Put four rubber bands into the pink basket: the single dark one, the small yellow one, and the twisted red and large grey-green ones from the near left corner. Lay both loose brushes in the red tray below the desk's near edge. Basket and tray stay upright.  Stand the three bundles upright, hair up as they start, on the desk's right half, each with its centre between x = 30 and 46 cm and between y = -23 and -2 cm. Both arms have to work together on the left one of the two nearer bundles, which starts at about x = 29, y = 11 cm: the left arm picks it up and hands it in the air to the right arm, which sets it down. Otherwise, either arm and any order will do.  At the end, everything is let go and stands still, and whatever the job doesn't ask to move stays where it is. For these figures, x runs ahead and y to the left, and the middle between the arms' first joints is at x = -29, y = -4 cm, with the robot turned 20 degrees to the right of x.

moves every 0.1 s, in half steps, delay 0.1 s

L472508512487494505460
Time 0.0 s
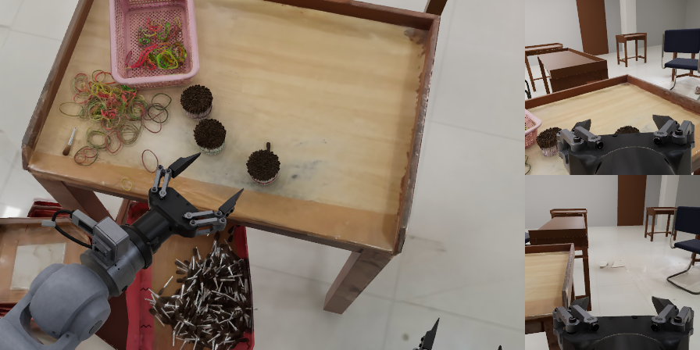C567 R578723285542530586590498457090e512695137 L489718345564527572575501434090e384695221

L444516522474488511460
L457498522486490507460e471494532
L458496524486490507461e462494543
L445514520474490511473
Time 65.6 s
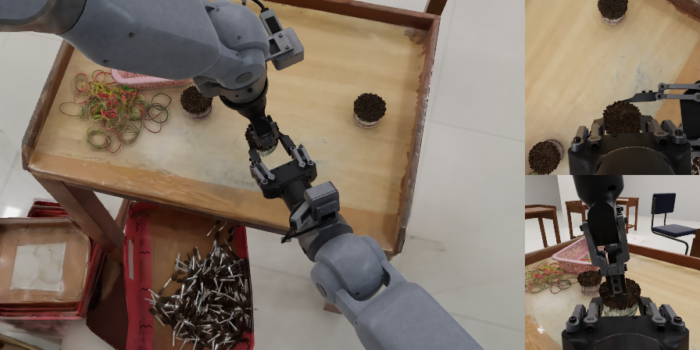C567 R504730367463534586592499540048e583678231 L504730364515599507540501408049e444584329

L500498500499500498522
L498500501498500501517e520492491
L496504499499500503505e528490488
L488474502
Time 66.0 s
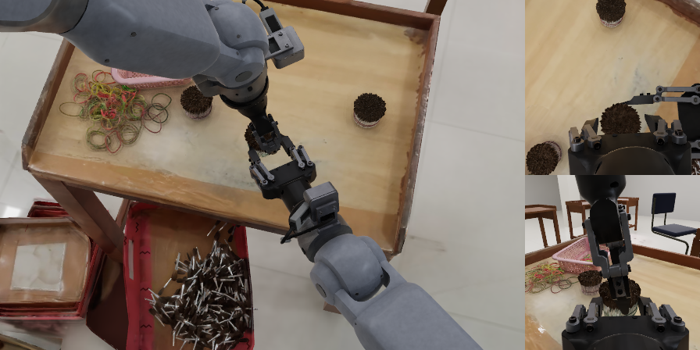C567 R503730366463534586592499540048e583678231 L505729364516598506540499408069e445583327

L482444498
L487448498
L474474509502486499500
L457492517503472497500e490478484
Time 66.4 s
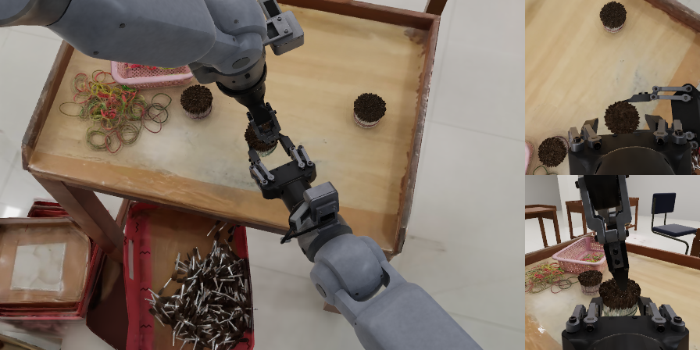C567 R503730366463534586592499540048e583678231 L504721365516598508541500409070e444577324

R517506505500502500500 L448506527505464496510e492486490
R534510511500506500500 L443516531506464500510
R557514518500510500500 L444524528506462498508
R569516520498512501500 L444524528505462496500
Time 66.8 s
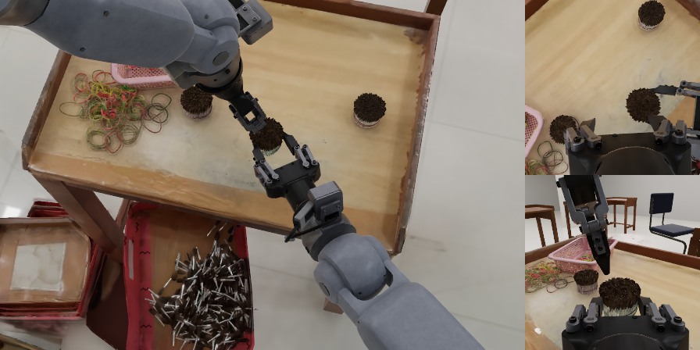C567 R507731368464534587592499539048e583678231 L495721371517597516563502422079e441575323

R575520520498514501500 L441528530504462499500
R575520520500514500500 L436530534504462499500e444532528
R575524520500512500500e497514486 L438534535505462496500e427542534
R573524519500512500500e495516487 L445534530502462495500
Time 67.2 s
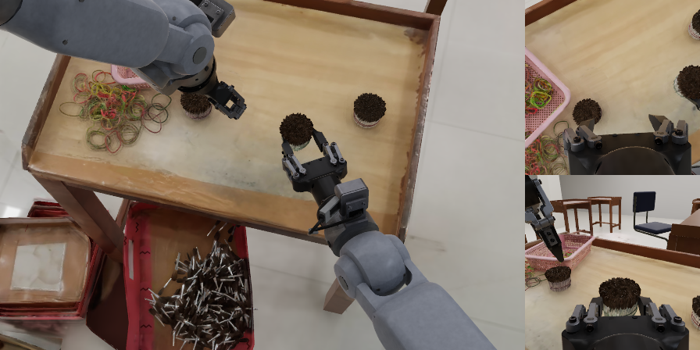C567 R520734371471534589595499531048e583679229 L484725379513596525582504443080e434579326

R549516512500508500500 L471524513501478497500
R539518509500508500500 L474520516504480499500e448540521
R538520510500508500500 L470524517504474499500e435550525
R535522509500508500500 L476526511501476496500
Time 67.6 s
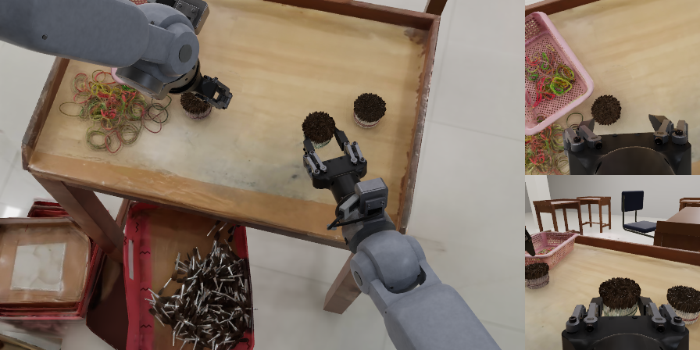C567 R529738374476534591597499526048e582681228 L477729384510595531591503460080e425585330

R526520508500508500500 L486520509501478496500
R519520506500508500500 L485520512501476497500e463544515
R516520503500506500500 L484522508502480499500e453552517
R514514503 L493518505501486497500
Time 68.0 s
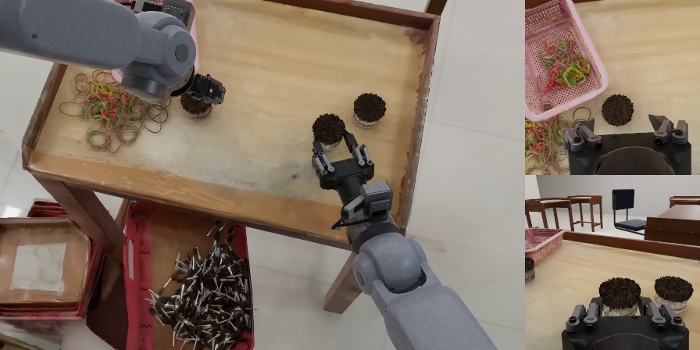C567 R533742375480534592598500521048e581683228 L474733386507594534597502475080e418593333

R510512503500504500500 L497514503501488497500
R505512502 L495516504502486499500e474540509
R503514501500504500500 L492520503502484499500e466552512
R506514500 L498520501501484497500
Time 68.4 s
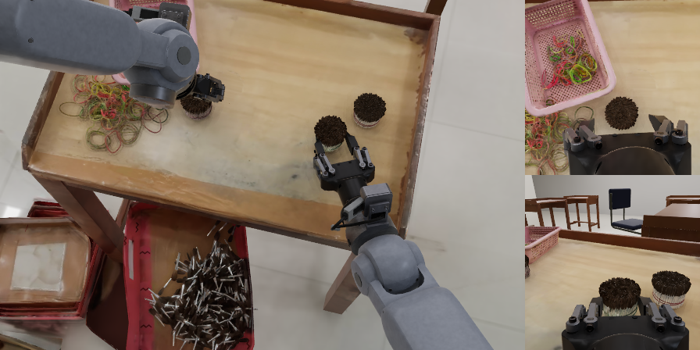C567 R534744376482534592598500519048e580684229 L473735388505593537599501485080e413599335

R504512499 L498514501499488498500
R504508501 L496510499e482526504
R504504501 L496506499e482522502
L497506497
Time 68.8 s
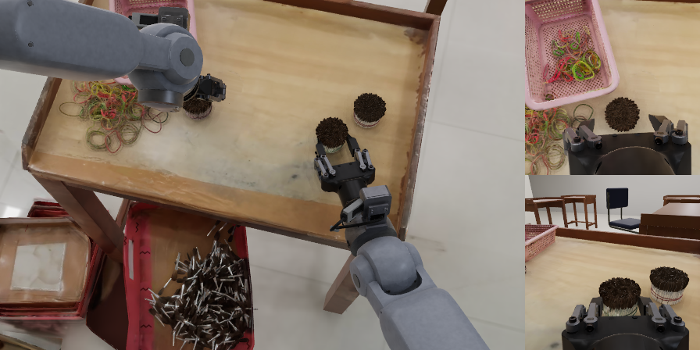C567 R535746376483534592598500518048e579684229 L473737388503593537600500492080e411604336

L497504497
L495504498
L495504498
L496504499
L496504499
L497502499
L497502497
L497502497
L497502497
L497502499
L497502499
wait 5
R499500498500502500525 L499512503
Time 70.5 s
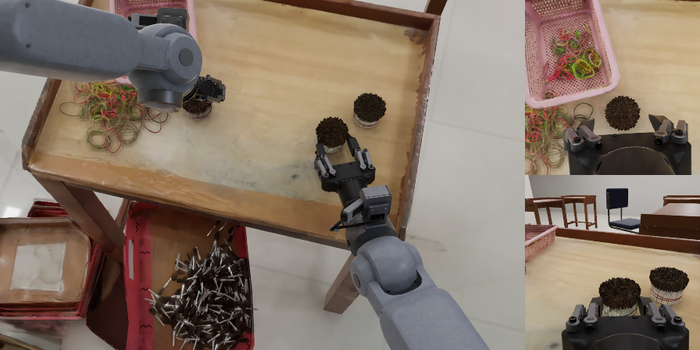C567 R535746376483534592598500518048e579685229 L473737388503593537600500492080e410606337

R499500498500502500525 L500522506
R497500499500500500519 L503526509e490542508
R497496503500500500505 L508526510e484550508
R501478478 L505526507
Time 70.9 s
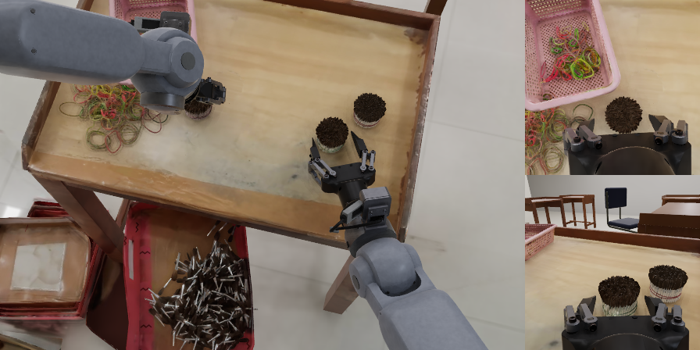C567 R535747375484535592598500517071e580684228 L473741389503593537600500492080e409610338

R505462460 L505520507
R504464464 L505512507e488532502
R496464472 L506508504502500499494e481536500
R499466475 L503508501502498499494
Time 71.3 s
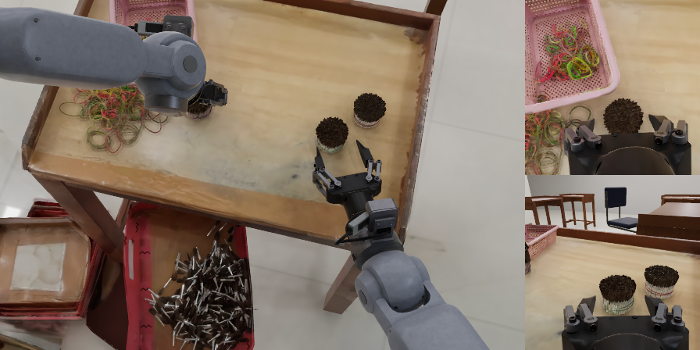C567 R537743368484535592598499517071e584682222 L473745391503593537600500492080e408616338

R503468478 L504504501500500500489
R500472483 L503502501500500500492e487522498
R500476487 L505502502500500500495e482526498
R500480489 L502506499
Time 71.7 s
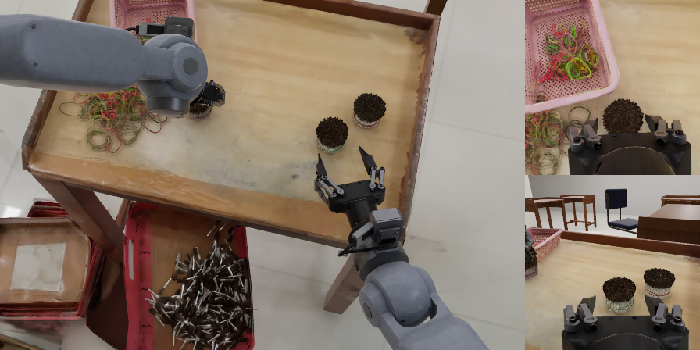C567 R537738363484535592598499518071e587680218 L473746391502593537600501492069e406620338

R501480491 L504502501
R500480494 L501502502
R502482493e503502486 Le486518497
R502482493e503502484 L501502502e484522497
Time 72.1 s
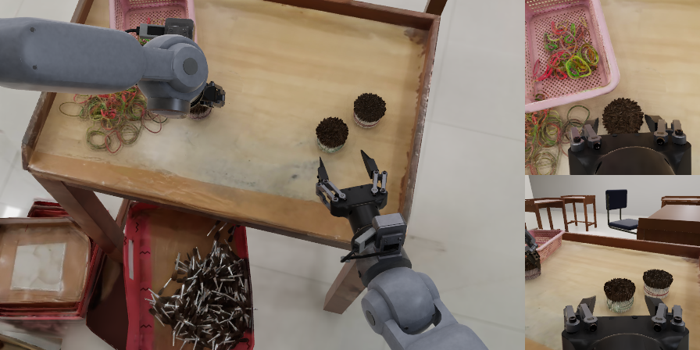C567 R538736361484535592598499518071e588679215 L474746391502593537600501492069e404622338

R501488496 L502502499499500498494
R497492499 L502500499499500498494
R496494501 L502500499500500500487
R496494501 L502500499500500500487
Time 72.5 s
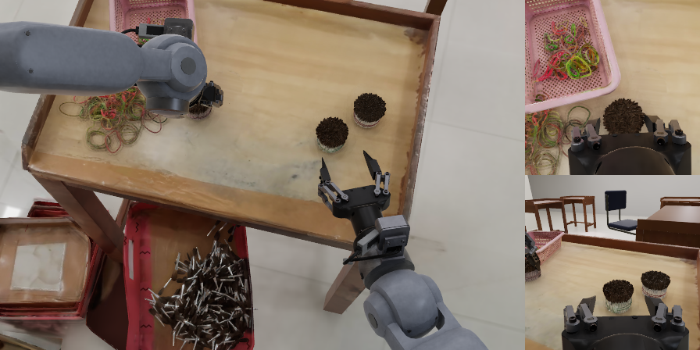C567 R538735360484535592598499517071e588680214 L473747391502593537600500492062e402625338

R497494503 L504500499500500500487
R499494503 L504500499500500500487
R499494503 L504500499500500500487
R499494503 L504500499500500500487
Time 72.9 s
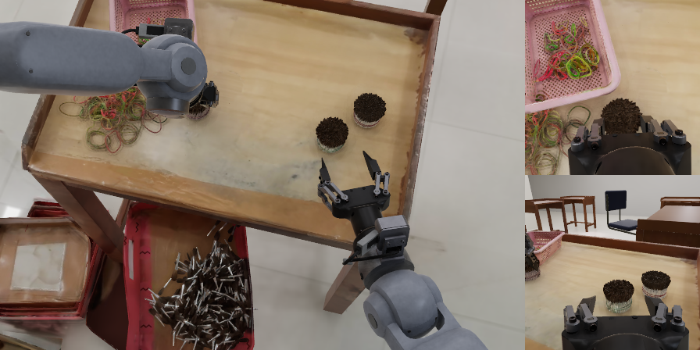C567 R538735360484535592598500517071e588680213 L473747391502593537600501492049e403625338

R499494503 L504500499500500500494
R499494503 L502500499499500498494
R497494503 L500500500499500498494
R496496501 L500500500500500500504
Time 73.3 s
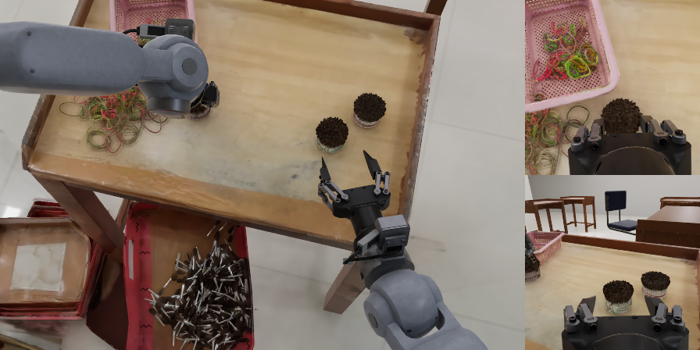C567 R538735360484535592598500517071e588680213 L474747391502593537600500492049e403625338

hold
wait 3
L515476501500514500500
L528452501500526500500
L553454506501526497500
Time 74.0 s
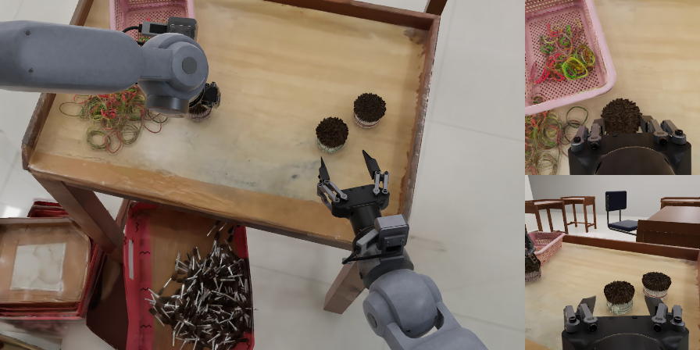C567 R538735360484535592598500517071e588680214 L475744390504593536599501486049e403624338

L568474507501522497500
L578486504501520497500
L575490507502520499500e541510513
L574496505502520499500e543514512
